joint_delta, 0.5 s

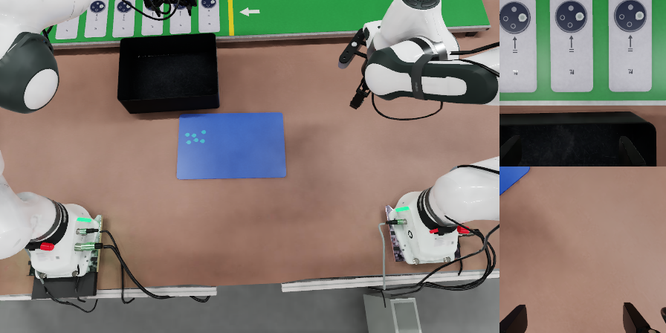R joints 13 -23 17 -159 10 136 -32, 320 -346 179, 0 0 -100, 81 -59 0, 90. L joints -52 28 25 -97 -9 130 -25, 618 194 187, 14 1 -99, 1 -100 -1, 90. Camera -158 -8 1029, 31 -1 -95, -4 -100 0

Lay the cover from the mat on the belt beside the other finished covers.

L502509499510496496500500
